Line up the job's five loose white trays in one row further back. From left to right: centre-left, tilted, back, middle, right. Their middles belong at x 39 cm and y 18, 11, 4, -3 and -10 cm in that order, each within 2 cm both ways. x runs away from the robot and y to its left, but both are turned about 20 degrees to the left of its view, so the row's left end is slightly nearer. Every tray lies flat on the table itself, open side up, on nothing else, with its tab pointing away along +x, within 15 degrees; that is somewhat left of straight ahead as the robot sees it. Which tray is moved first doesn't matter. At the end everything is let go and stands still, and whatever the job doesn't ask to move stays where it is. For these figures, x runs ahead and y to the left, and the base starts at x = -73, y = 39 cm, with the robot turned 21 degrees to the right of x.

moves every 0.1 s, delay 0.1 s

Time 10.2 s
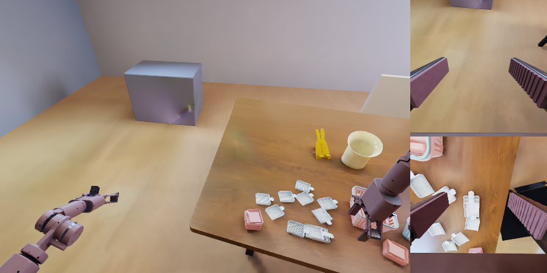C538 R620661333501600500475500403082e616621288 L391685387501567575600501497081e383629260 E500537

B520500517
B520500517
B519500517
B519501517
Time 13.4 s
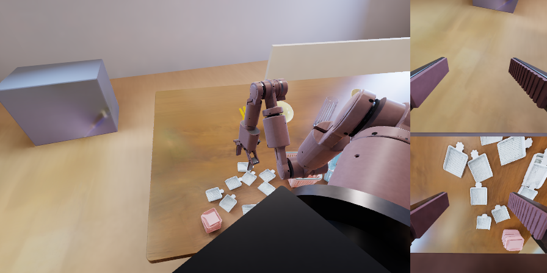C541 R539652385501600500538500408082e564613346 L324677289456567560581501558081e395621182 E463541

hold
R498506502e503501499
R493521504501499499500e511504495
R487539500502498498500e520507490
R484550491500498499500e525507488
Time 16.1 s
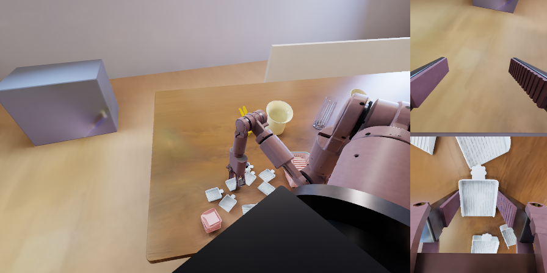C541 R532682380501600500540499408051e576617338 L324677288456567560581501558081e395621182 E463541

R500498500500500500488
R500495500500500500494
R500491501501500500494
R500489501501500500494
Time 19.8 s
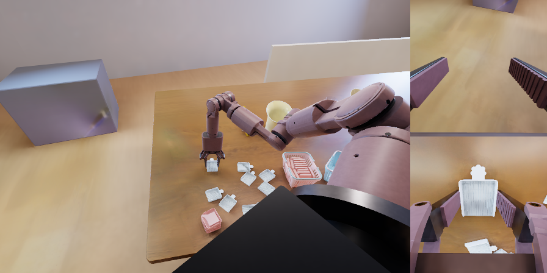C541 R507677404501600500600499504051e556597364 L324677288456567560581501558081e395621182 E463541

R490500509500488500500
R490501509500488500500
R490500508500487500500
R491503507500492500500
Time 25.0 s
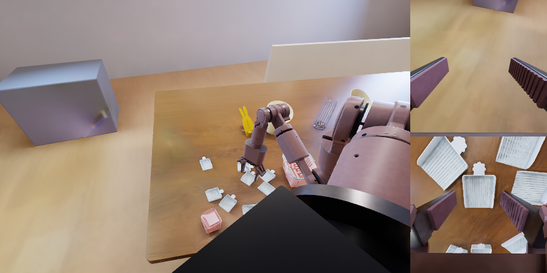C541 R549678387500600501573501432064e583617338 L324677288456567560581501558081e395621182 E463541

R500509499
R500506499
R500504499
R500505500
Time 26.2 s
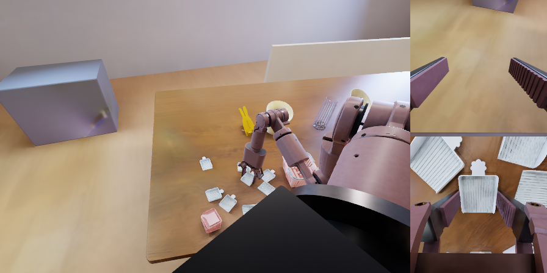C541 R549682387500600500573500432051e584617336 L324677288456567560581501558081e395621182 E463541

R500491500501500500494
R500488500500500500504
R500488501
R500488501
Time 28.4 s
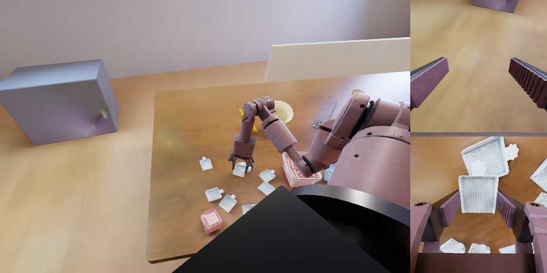C541 R539676395501600500593499463051e579612349 L324677288456567560581501558081e395621182 E463541

R490500508500491500500
R490500508500491500500
R490501508500491500500
R490501508500491500500
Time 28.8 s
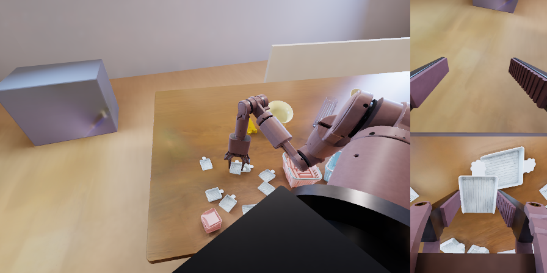C541 R535677399501600500597499476051e576609353 L324677288456567560581501558081e395621182 E463541

R490500508500491500500
R489500508500491500500
R489500508500491500500
R490500508500491500500
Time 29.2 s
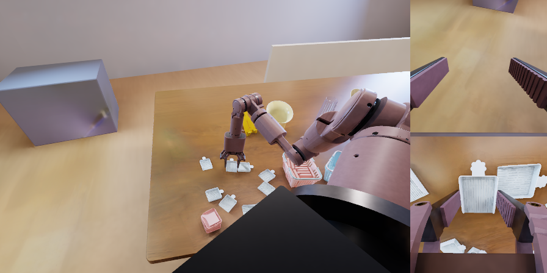C541 R530677402501600500600499490051e572606357 L324677288456567560581501558081e395621182 E463541

R490500508500492500500
R490500508500492500500
R490500508500491500500
R490500508500491500500
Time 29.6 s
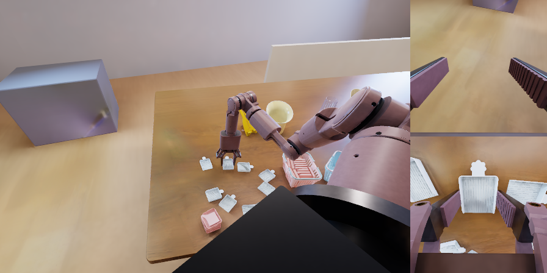C541 R526677406501600499600499504051e569603360 L324677288456567560581501558081e395621182 E463541

R490501508500491500500
R489501508500491500500
R489500508500491500500
R490500508500491500500
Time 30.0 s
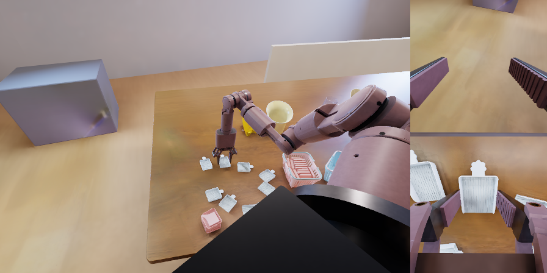C541 R521677409501600500598499518051e564600363 L324677288456567560581501558081e395621182 E463541

R490500508500491500500
R491503507500495500500
R491506506500498500500
R495509502
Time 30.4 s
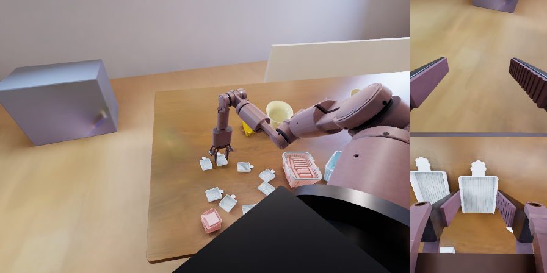C541 R518678413501600500596499528051e560597365 L324677288456567560581501558081e395621182 E463541

R498509500
R500507500
R500505500
R500504500
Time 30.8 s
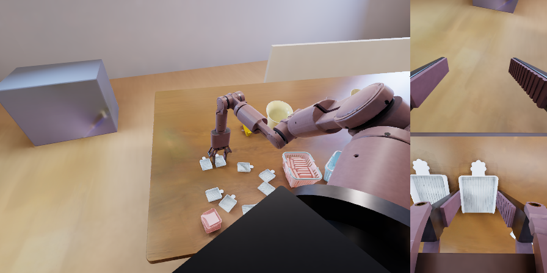C541 R517681414501600500596499529051e558596365 L324677288456567560581501558081e395621182 E463541

R500503500500500500514
R500502499500500500511
R500500499500500500508
R500498500
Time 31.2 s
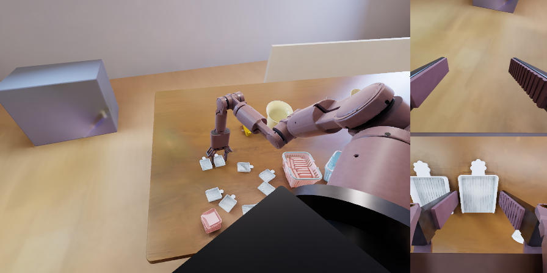C541 R516682414501600500596499529061e557596365 L324677288456567560581501558081e395621182 E463541

R500493500
R500489500
R501489500501503500505
R502490501501507500505
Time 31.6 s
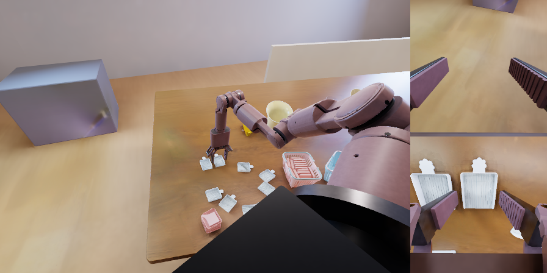C541 R516679414501600500596499528061e558596365 L324677288456567560581501558081e395621182 E463541

R505491499500512500500
R507490498500516500500
R504495499500509500500
hold
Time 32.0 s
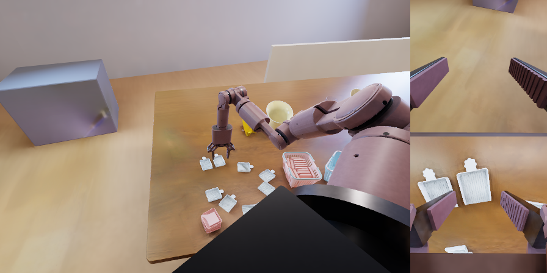C541 R518675413501600500599499510065e560597365 L324677288456567560581501558081e395621182 E463541

hold
hold
R500500500500502501500e501501499
R499499500500506501500e500503497
R499498499500511501500e498505495
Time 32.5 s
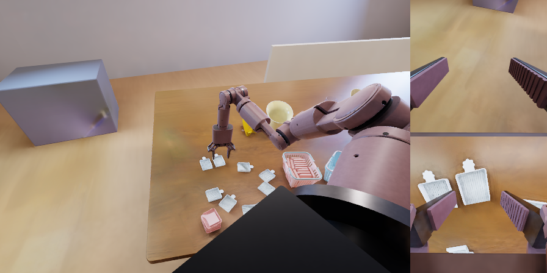C541 R518674413500600500600500507065e560598364 L324677288456567560581501558081e395621182 E463541

R499497499501517502500e498508492
R500498499501521503500e497510490
R503498498500526503500e496511488
R508498497499530502500e496512487
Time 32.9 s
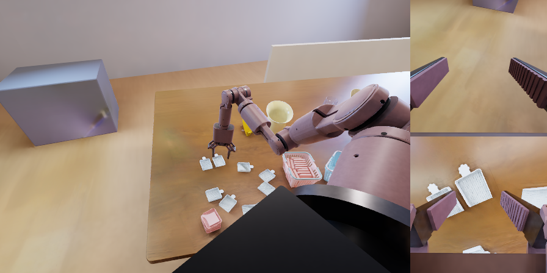C541 R518673413497600502598503479065e559601361 L324677288456567560581501558081e395621182 E463541

R512499498499532502500e497512486
R516500497500535502500e498513484
R522501495499537501500e498514483
R527503494498537501500e498512484
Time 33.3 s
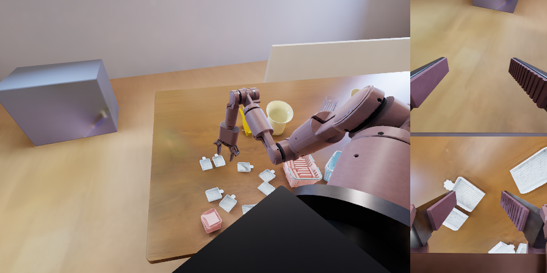C541 R524672412496600503574505433065e557606355 L324677288456567560581501558081e395621182 E463541

R529503493498536501500e498511484
R531504490498535499500e499510485
R531505490498533498500e500509486
R529505489498529499500e500508488
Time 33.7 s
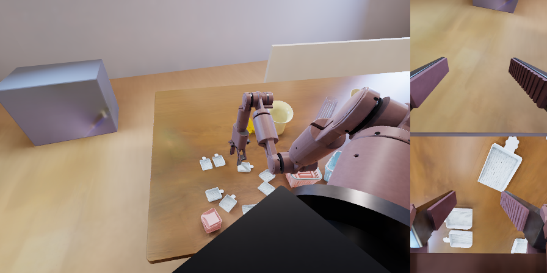C541 R537673408498600502528503404065e556610348 L324677288456567560581501558081e395621182 E463541

R525504489499523499500e500507489
R519503491499517498500e500505492
R511502495499510499500e500502497
R504501499500504500500e501501499
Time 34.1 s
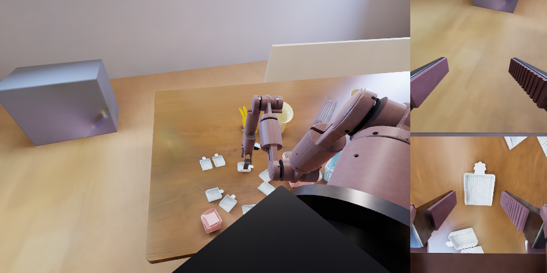C541 R546675404501600501497501400065e556613344 L324677288456567560581501558081e395621182 E463541

hold
hold
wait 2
R500503500
R500507500
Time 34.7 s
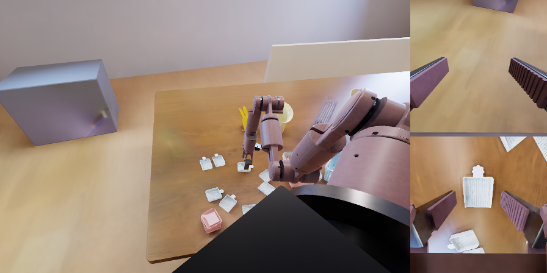C541 R547675404501600501495501400065e556613344 L324677288456567560581501558081e395621182 E463541

R500509499
R500510499
R500510500
R500509500
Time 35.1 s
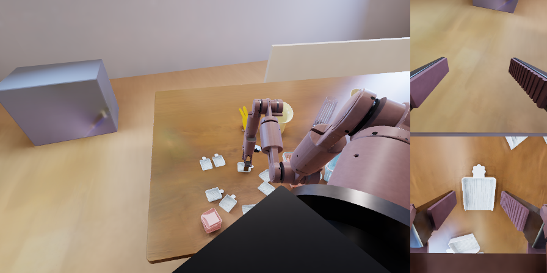C541 R547679404501600501495501400065e556614343 L324677288456567560581501558081e395621182 E463541

R500505499
R500504499e506501501
R500505500e507501501
R501504501500500500494
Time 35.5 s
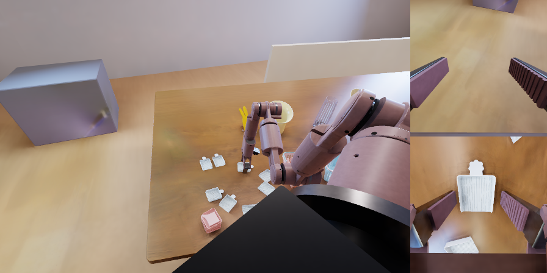C541 R546681404500600501495501400065e557614342 L324677288456567560581501558081e395621182 E463541

R501502500500500500494
R501501500500500500488
R500501500500500500488
R500500500500500500488
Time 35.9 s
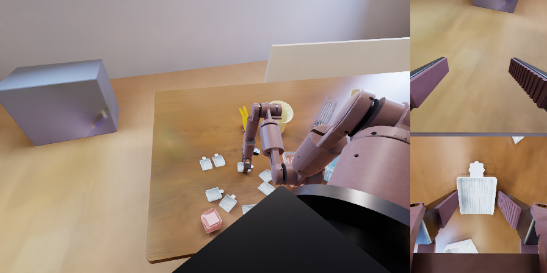C541 R547682404500600501495501400054e558614342 L324677288456567560581501558081e395621182 E463541

R500500500500500500488
R500498500500501500494
R500495500500500500494
R500491501500500500494
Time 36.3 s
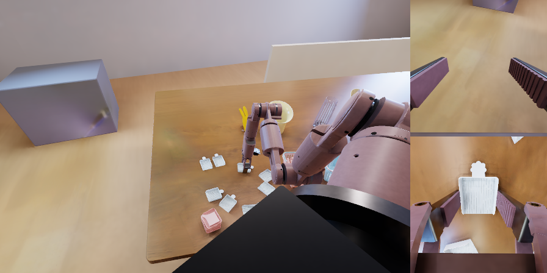C541 R547682403500600500494500400051e558614342 L324677288456567560581501558081e395621182 E463541

R500488501500500500504
R500488501
R500488500
R500493500
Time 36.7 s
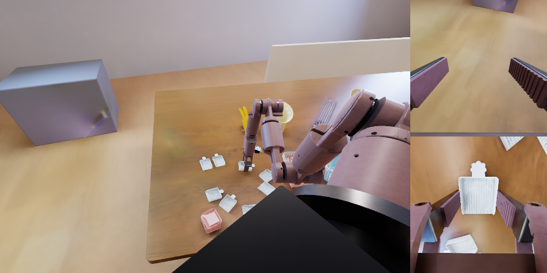C541 R547678403501600500494500400051e558614343 L324677288456567560581501558081e395621182 E463541

hold
hold
hold
R499500502500495500500
R497500503500491500500
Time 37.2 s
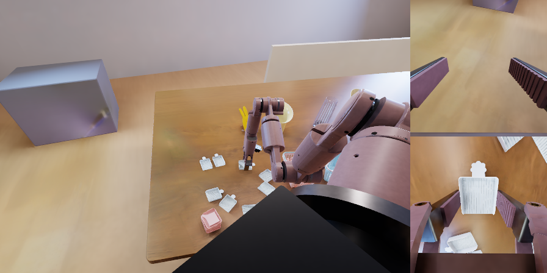C541 R547676403501600500496500400051e558614344 L324677288456567560581501558081e395621182 E463541

R496500503500487500500
R496500504500483500500
R497500505500482500500
R496500505500483500500
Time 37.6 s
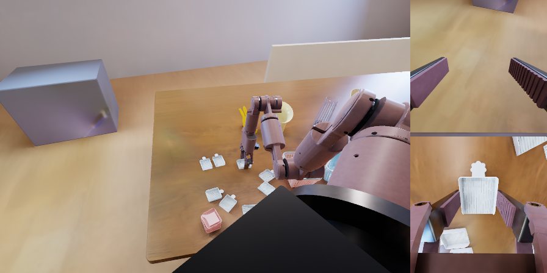C541 R546676405501600500518500402051e561613346 L324677288456567560581501558081e395621182 E463541

R496501505500483500500
R496501505500482500500
R496500505500483500500
R496500505500483500500
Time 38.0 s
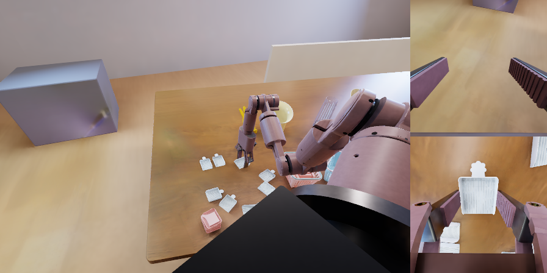C541 R544676407501600500544500410051e563611349 L324677288456567560581501558081e395621182 E463541

R496500505500482500500
R496500505500483499500
R496501505500483499500
R496501505500482500500
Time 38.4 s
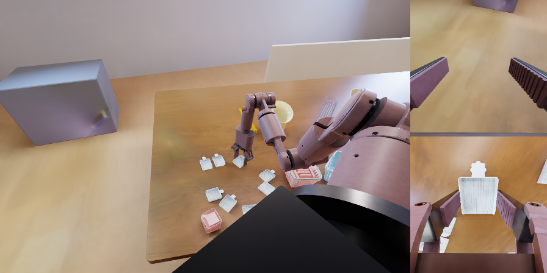C541 R542676409501600500567499426051e565610352 L324677288456567560581501558081e395621182 E463541

R496500504500483500500
R496500504500483500500
R496501505500482500500
R496501505500483500500
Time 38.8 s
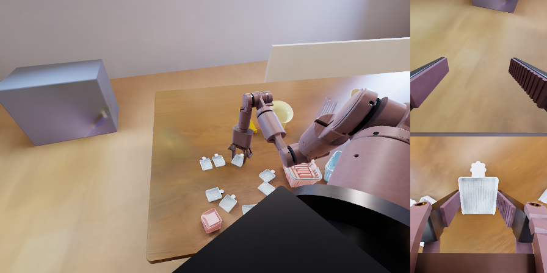C541 R540677411501600500585499448051e567608355 L324677288456567560581501558081e395621182 E463541

R496500505500483500500
R496500504500482500500
R496501504500483500500
R496501505500483500500
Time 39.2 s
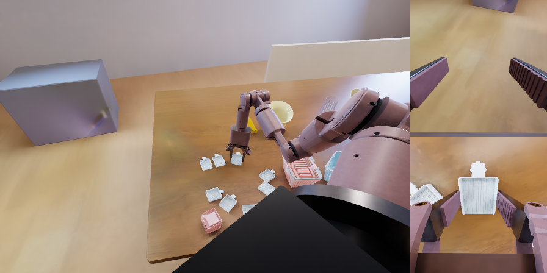C541 R538677413501600500596499473051e568605358 L324677288456567560581501558081e395621182 E463541

R496501505500483500500
R496501505500483500500
R496500505500482500500
R496500505500482500500
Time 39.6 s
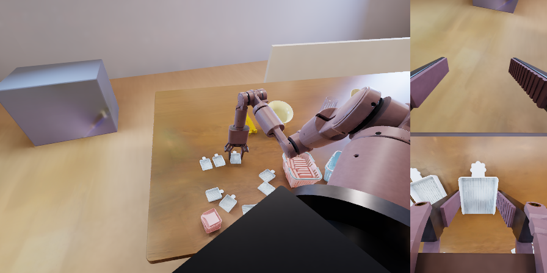C541 R536677415501600500600499501051e569603361 L324677288456567560581501558081e395621182 E463541

R496501504500483500500
R496501504500483500500
R495504505500489500500
R494506506500495500500
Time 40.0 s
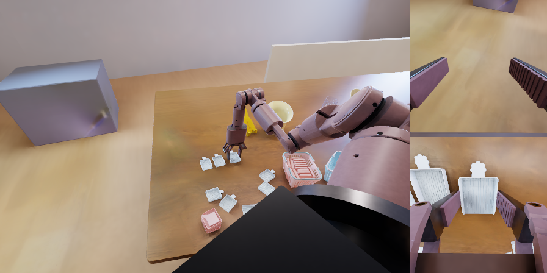C541 R534678417501600500597499526051e569600363 L324677288456567560581501558081e395621182 E463541

R496508503
R499510501
R500508500
R500505499
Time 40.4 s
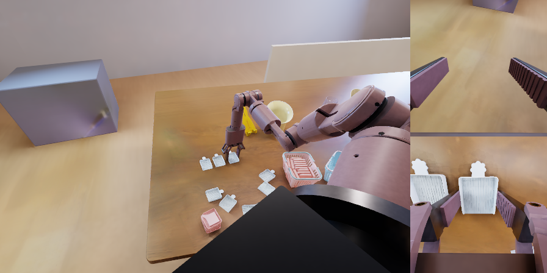C541 R534681419501600500596499529051e567599364 L324677288456567560581501558081e395621182 E463541

R500504499
R500503499500500500514
R500502500500501500512
R500500500500501500508
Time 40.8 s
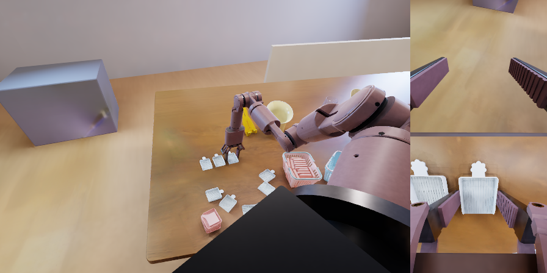C541 R533682420500600501596499529057e566600364 L324677288456567560581501558081e395621182 E463541

R500498500
R500493500
R500489500
R501489499500503500506
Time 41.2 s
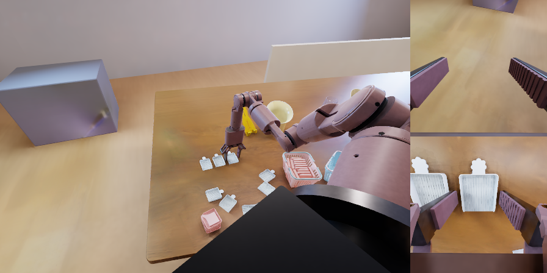C541 R533681419501600500596499529061e566600364 L324677288456567560581501558081e395621182 E463541

R501490499500507500506
R502490497500512500500
R504491494500516500500
R503495497500509500500
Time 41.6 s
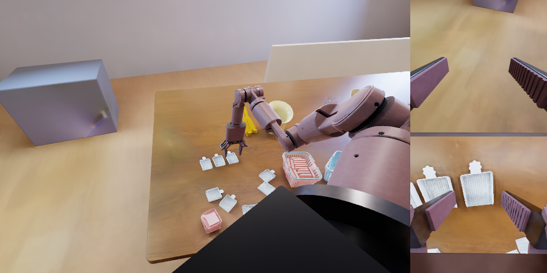C541 R534675418500600500599500514066e567600364 L324677288456567560581501558081e395621182 E463541

hold
hold
hold
R499501499500501500500e500502499
R498501497500504501500e500503497
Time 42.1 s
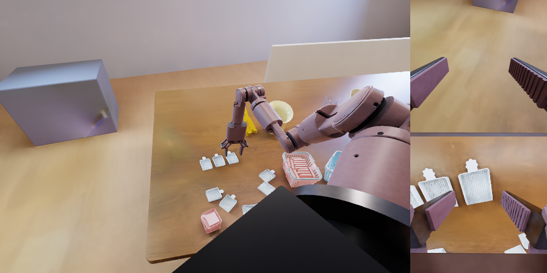C541 R534675418500600500600500509066e567601363 L324677288456567560581501558081e395621182 E463541

R497500495500507501500e499505495
R496501493500510501500e498507493
R495501491500514503500e499509491
R495501489499517503500e499510488
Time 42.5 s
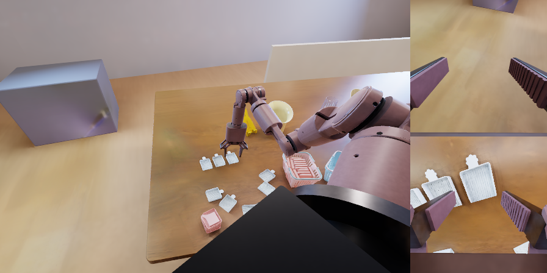C541 R533675415498600501600502496066e567603361 L324677288456567560581501558081e395621182 E463541

R496502488499519503500e497511487
R497501487499521503500e498512485
R500502485498524503500e498513483
R502502484498527503500e498513481
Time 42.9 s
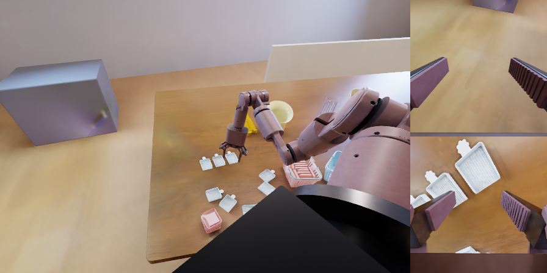C541 R531675410493600500594506465066e566608355 L324677288456567560581501558081e395621182 E463541

R505501483498529503500e498513480
R508501483497530502500e498513479
R511501483497532502500e499512479
R515502482497533501500e500512477
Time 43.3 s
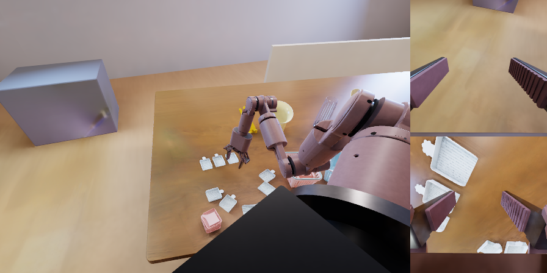C541 R534675403490599501568508427066e565613346 L324677288456567560581501558081e395621182 E463541

R519503481496534500500e500511477
R520502480497535500500e500510476
R523502479497534500500e500510475
R525502479497534499500e500508477
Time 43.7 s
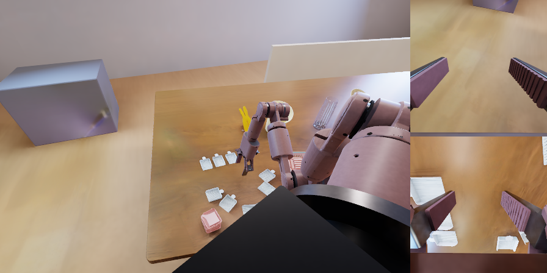C541 R542675395489599502521504402066e565618336 L324677288456567560581501558081e395621182 E463541

R526502478497533498500e500507478
R526502478497532498500e500506479
R526501478497531498500e500505480
R525500479497528497500e501504482
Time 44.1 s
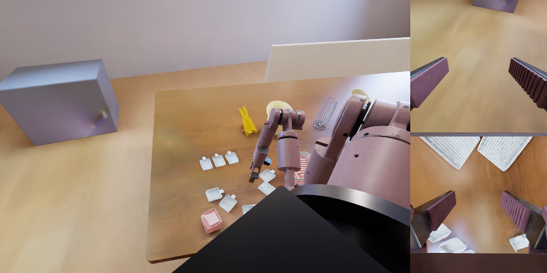C541 R553676385493600502470500405066e565621327 L324677288456567560581501558081e395621182 E463541

R523500480498525497500e501503483
R521500481499522497500e501503484
R518500483499519497500e500502487
R514500487499515498500e500501491
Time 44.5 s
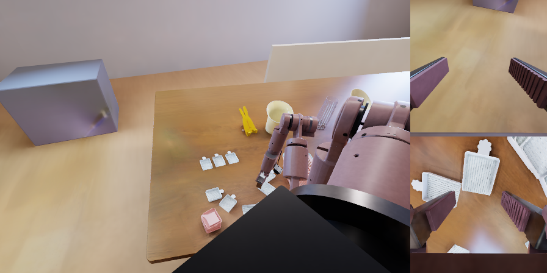C541 R563675377498600502437500422066e566622320 L324677288456567560581501558081e395621182 E463541

R510500491499511498500e500501494
R506500494499506499500e500501497
R501500497e500500498
hold
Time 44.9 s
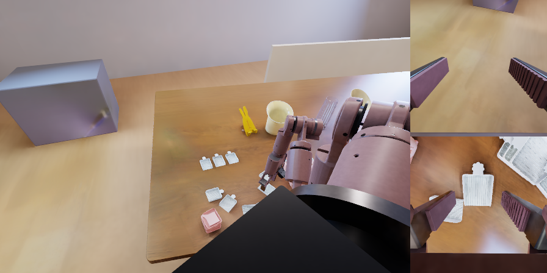C541 R567675373500600500427500431066e566623317 L324677288456567560581501558081e395621182 E463541

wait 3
R501504500
R502507500
R502508499500501500500e516502495
R501509498e522502495
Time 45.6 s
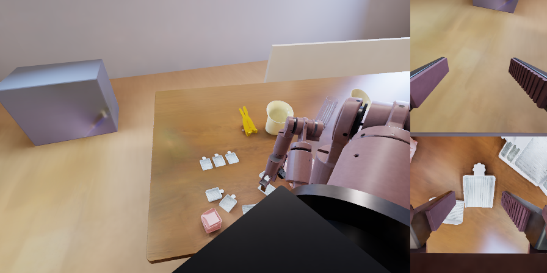C541 R567677373500600501427500432066e566623316 L324677288456567560581501558081e395621182 E463541

R502509499
R501509499
R500506499
R500504499e518500500
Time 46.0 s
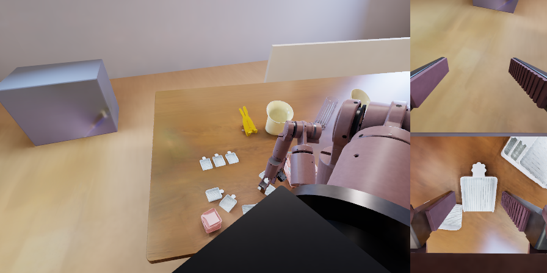C541 R567680373500600501426501432066e572623315 L324677288456567560581501558081e395621182 E463541

R500505500e522500501
R503504501500500499494
R501502500500500499494
R500501500500500500488
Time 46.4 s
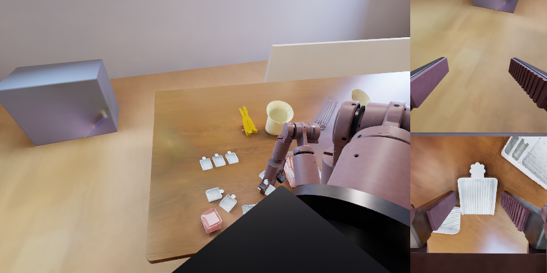C541 R567682373500600500426501432063e577623314 L324677288456567560581501558081e395621182 E463541

R500500500500500500488e508500501
R500500500500500500488e508500501
R501500500500500500488
R500498500500500500488
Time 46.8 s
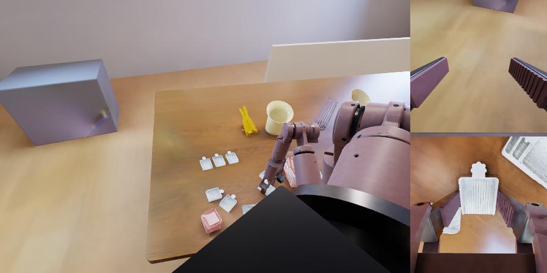C541 R567682373500600501426501433051e578623315 L324677288456567560581501558081e395621182 E463541

R499495500500500500494
R500491500500500500494
R500489500500500500494e516498508
R500488501500500500504e518498509
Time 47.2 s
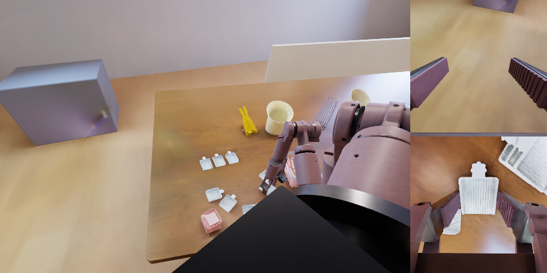C541 R567680372500600500426500433050e579623315 L324677288456567560581501558081e395621182 E463541

R501487501
R500493500
hold
hold
